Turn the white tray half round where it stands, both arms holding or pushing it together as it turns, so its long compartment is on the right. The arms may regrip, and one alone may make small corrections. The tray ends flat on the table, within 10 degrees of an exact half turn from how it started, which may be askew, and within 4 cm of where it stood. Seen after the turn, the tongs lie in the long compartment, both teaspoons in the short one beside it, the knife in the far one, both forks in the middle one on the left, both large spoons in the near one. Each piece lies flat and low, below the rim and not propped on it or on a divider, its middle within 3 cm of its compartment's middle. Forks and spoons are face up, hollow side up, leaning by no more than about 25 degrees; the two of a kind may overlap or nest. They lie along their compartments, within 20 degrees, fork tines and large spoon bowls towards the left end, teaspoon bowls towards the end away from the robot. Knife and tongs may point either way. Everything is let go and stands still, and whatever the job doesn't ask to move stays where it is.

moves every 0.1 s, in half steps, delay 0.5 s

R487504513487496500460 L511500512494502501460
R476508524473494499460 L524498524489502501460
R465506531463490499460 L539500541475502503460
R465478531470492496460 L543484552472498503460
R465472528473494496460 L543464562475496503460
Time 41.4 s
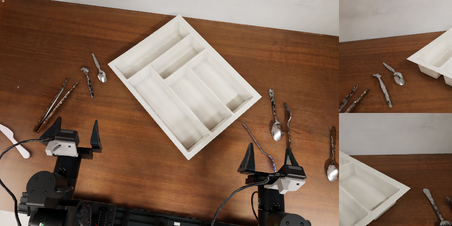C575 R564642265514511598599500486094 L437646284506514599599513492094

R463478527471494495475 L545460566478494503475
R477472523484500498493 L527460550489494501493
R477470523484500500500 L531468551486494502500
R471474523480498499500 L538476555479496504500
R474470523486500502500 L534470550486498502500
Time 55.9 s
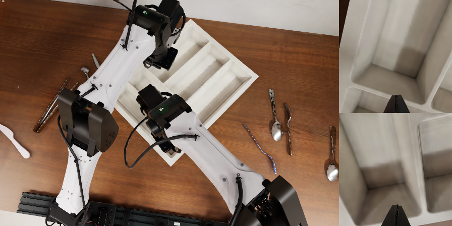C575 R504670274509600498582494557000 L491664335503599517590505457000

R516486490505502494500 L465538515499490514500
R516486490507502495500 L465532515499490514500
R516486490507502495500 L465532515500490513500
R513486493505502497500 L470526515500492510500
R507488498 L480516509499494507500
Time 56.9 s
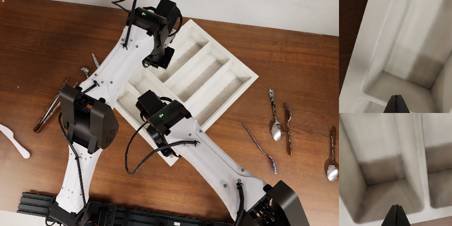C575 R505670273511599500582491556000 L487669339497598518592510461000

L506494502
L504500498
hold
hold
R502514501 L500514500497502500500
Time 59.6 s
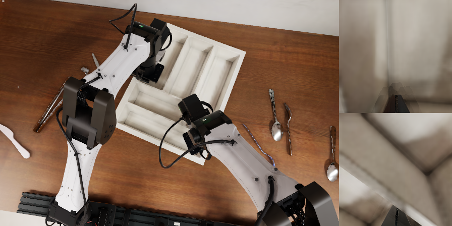C575 R529682275508600504594491534000 L477684327489599496592508462000

R554506558504514501500 L511476460499508492500
R553508568503514502500 L514480457499510492500
R559508583505516504500 L520480449497514490500
R560508589506516505500 L526482444497516490500
R553508588505512507500 L534484445497518490500
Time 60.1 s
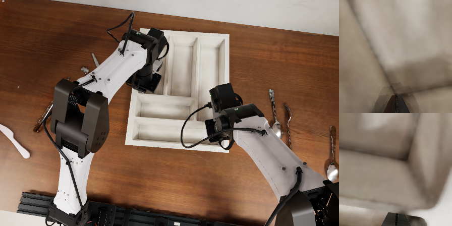C575 R544682283507599508599492514000 L477684317491599490592504460000

R547508589504510508500 L534484445496518489500
R541508586502508507500 L535484449496518489500
R532508579502506507500 L536486452496518489500
R526510570502504507500 L534484458496516489500
R517510549502502507500 L525484466496512489500
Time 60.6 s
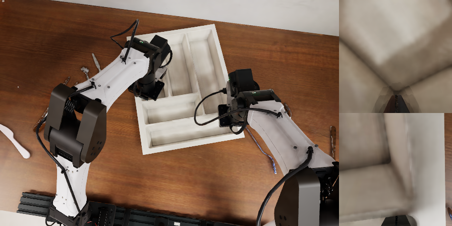C575 R553682296506599510600494503000 L480683310493599490589501455000

R514512544502500507500 L522484472497510490500
R510512542501500508500 L522484472497510490500
R512514546502500507500 L524484470497510490500
R510514542502500507500 L524484470497510490500
R510514536501500506500 L520484472497510490500
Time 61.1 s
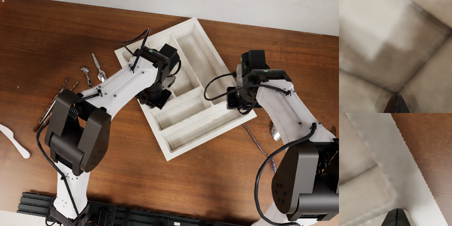C575 R559682308505599511600495498000 L486683304495599489585498448000

R511514534499500507500 L520484472497508490500
R510516536499500507500 L520484472497508490500
R510518536501500508500 L520484472497508490500
R510518529501500506500 L517484475497508490500
R508518522 L513484477497506490500
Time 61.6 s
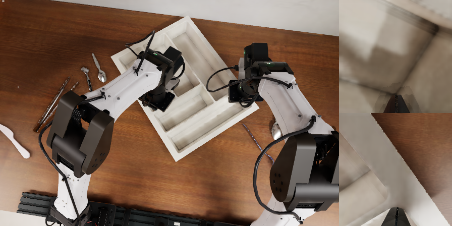C575 R560681312504599511600496497000 L488683303495599488583497445000

R506518518 L512484479499506492500
R508518516 L511484480499506492500
R508518516 L509484479498506493500
R508518516 L509484479498506493500
R506516512 L510486485498504493500
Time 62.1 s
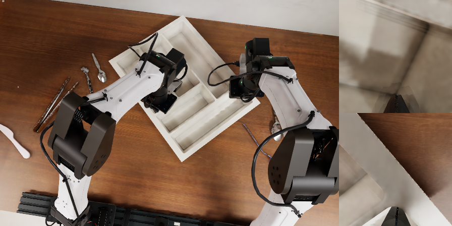C575 R560681315503599511600497496000 L489683301496599488582496443000

R504510508 L507490491499502494500
R502504507 L504494495
R502500504
hold
hold
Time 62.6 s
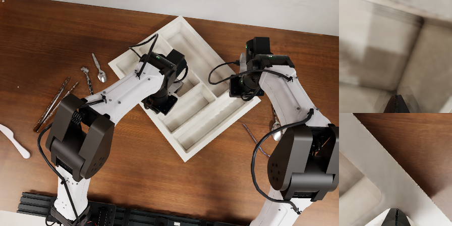C575 R561683317502599510600499496000 L491682300498599488581494442000

hold
R502470514508500499500 L506472512504500498500
R501440524516500500500 L513444526509500495500
R501424521516500500500 L515418530511500493500
R500414510513500500500 L515404535512500492500
R498410496507500501500 L505412532511498493500
R499406489 L496428527508498496500
R497400488509500502500 L475454519507498498500
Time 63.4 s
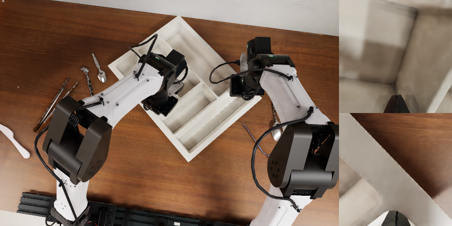C575 R561682318501599512600499497000 L491679298499599486581492442000

R498398483508500503500 L459472513506496499500
R501404480508500506500 L431484509506496499500
R502410478509500507500 L411496503504494501500
R502424478508500506500 L418502504
R504428473508498506500 L418504501
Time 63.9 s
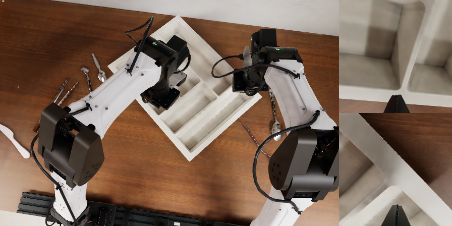C575 R561674318500599512600500497000 L492665300502599487580491440000

R506428467509498507500 L416506500504498501500
R508426458509498507500 L406506497
R505442455506498505500 L425502501
R504452447502498507500 L426502503505498504500
R506456441501498508500 L421506503506498502500
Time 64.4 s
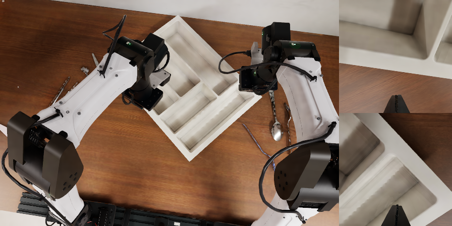C575 R562665315497599512600504496000 L479664298503599488581490443000

R512450433503498510500 L403506500506496502500
R507454447502498507500 L425502504505498504500
R505454445505498507500 L426502503506500505500
R504460440504498508500 L420506501506502505500
R510458429503498510500 L400508497505498507500
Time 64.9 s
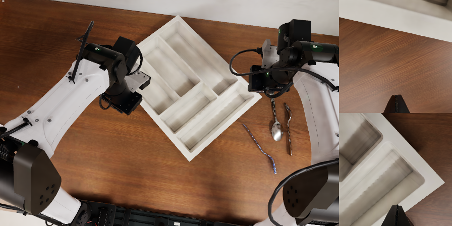C575 R565656310493598517600508496000 L464664295505599489583490445000

R506462444502498507500 L423504503505500507500
R503466441504496508500 L425506501505502507500
R503474436504496508500 L417508498505502507500
R510472426503496510500 L400508494505498507500
R503472441504496508500 L422506499504500508500
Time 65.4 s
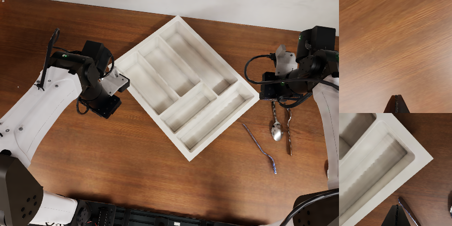C575 R570649303489597520599512495000 L449665293507599492584490447000

R502476440504496508500 L423506497504502508500
R502482433504496508500 L416508497504502508500
R509482425503496510500 L399508492504498508500
R502482440504496508500 L423506495502500507500
R499486440504494508500 L424506493501502508500
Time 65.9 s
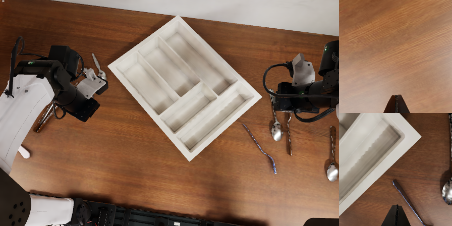C575 R574644295485596523599516495000 L435666292507600495585491448000

R498490435503494510500 L415508494501502508500
R506490425504496511500 L399508489501500508500
R498488442504496508500 L421508491501500508500
R496490443504494508500 L423510490498502509500
R494494444504494508500 L421512491498502509500
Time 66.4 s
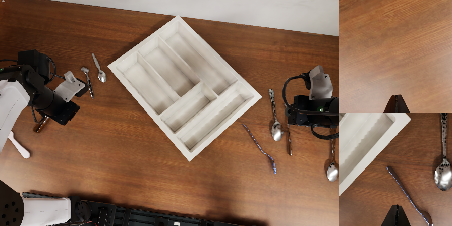C575 R578642287482595526598520495000 L422666291507600498586493449000

R496498441504494508500 L415512488498500509500
R493496448504494508500 L422514492497500508500
R486494460502494507500 L446514498495500506500
R485496465502494507500 L450512501495500506500
R483498464502496507500 L448508505498500506500
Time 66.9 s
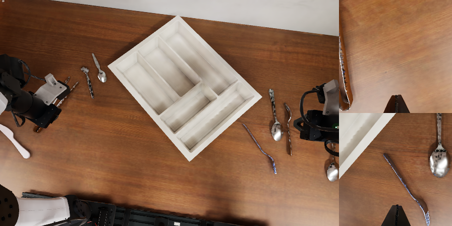C575 R583641277478593528597524495000 L408667289505600501587496450000

R484498462501496506500 L444506506499498507500
R482498465501496506500 L448506507499498507500
R481498469501496506500 L453506508499498507500
R481498469501498506500 L453506508498498509500
R481498469 L451506507498498509500
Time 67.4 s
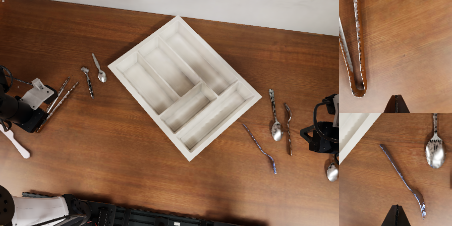C575 R586641273476592530596527496000 L401668287505600500586496450000

R482498468 L452504505497498508500
R481498472 L457504506498496506500
R479498475 L464504507498496506500
R476498479501498506500 L469504506498496506500
R476498479 L469506506498498506500
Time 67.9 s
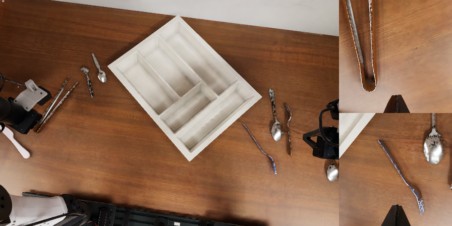C575 R587641270475592531596527497000 L396668286504600501586497450000

R476498479 L469506506497496508500
R476498479 L471506505495496506500
R483496486 L476504504496496505500
R491498493 L486502502
R495502496 L493500499
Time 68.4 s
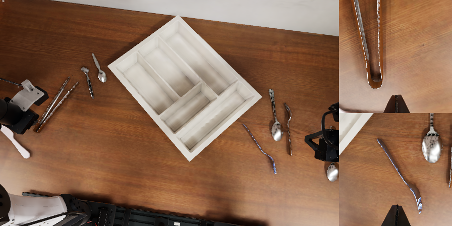C575 R588641269475592531596528497000 L395668286504600502586498450000

R497502498
hold
hold
hold
hold
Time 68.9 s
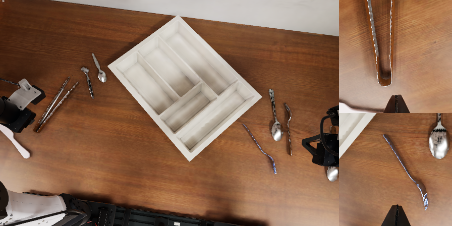C575 R585640267473591531596529498000 L391669287502600500587499451000

L500500500500500500540
L500500500500500500540
L500500500500500500540
L502500501500500500527
L500500500500500500518
L500500500500500500506
hold
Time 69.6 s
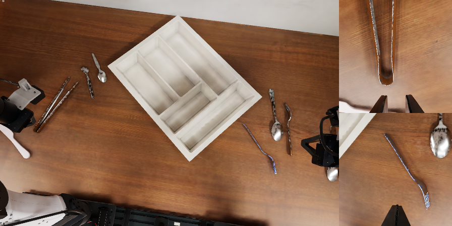C575 R585640267473591531595530498000 L391669287501600500587499451039

hold
hold
L503516512
L506534525
L508552535
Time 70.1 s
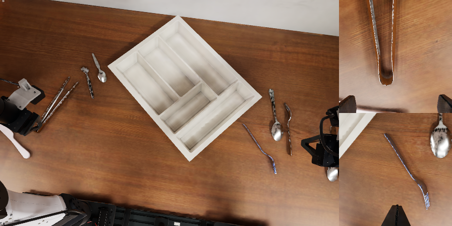C575 R585640267473591531595530498000 L391669287501600500587499451066

L514556534
L516550528
L515540520
L513534510
L512532504
L513530500
L516530492
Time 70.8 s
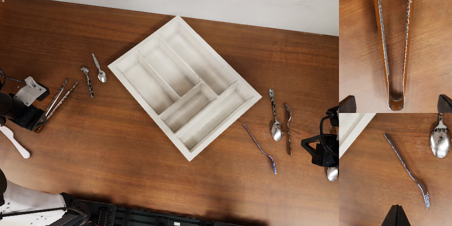C575 R585640267473591531595530498000 L390678293501600501587500451066

L517530488495502496500
L520532485495502496500
L520534485492504497500
L521532483492504497500
L521526483492502497500
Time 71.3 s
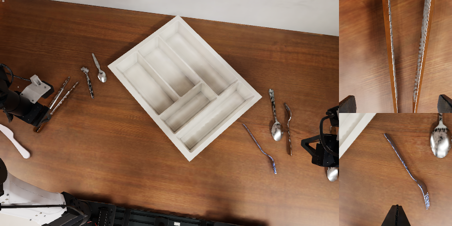C575 R585640267473591531595530498000 L390682297500600503588502452066

L519520482495502496500
L518518484495502496500
L518516484492502497500
L518514484494502498500
L518514484494502498500
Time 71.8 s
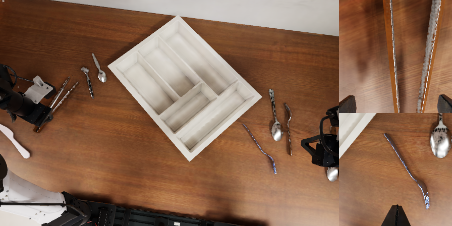C575 R585640267473591531595530498000 L390686297500600503588501452066

L516512487495502496500
L508504493
L502502497
L502502497
hold
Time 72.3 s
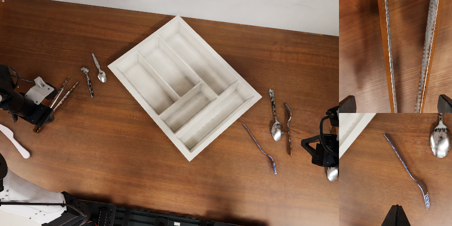C575 R585640267473591531595530498000 L391687296501600502588500452066

hold
hold
L500500500500500500460
L500500500500500500460
L500500500500500500460
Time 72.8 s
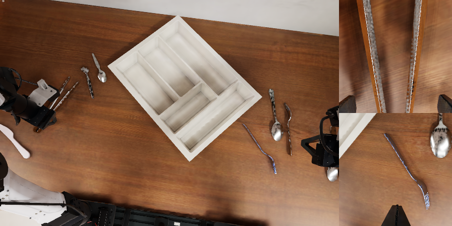C575 R585640267473591531595530498000 L392688295501600501587499451066

L500500500500500500473
L500500500500500500474
L500500500500500500474
hold
hold
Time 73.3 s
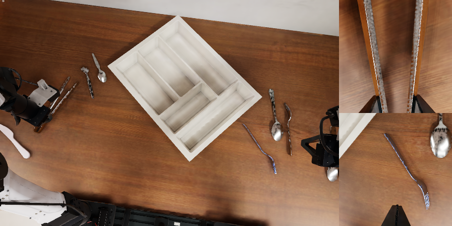C575 R585640267473591531595530498000 L392688295501600501587499451028

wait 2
L494468511505500504490
L487436523511500506490
L490410525512500507490
L489388533517500508490
L508390532518502509490
L526404526515502507490
L550420517509502505490
L559424516509502505490
L562426519512502504490
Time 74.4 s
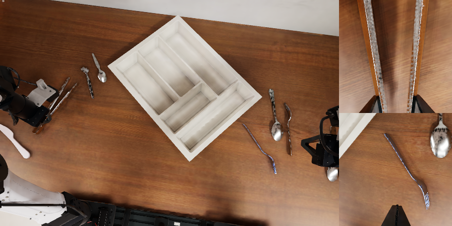C575 R585640267473591531595530498000 L393681294502600498587497451028

L564430515512502504490
L568438514510502503490
L574444510509502502490
L554452510509498502490
L555458508509498502490
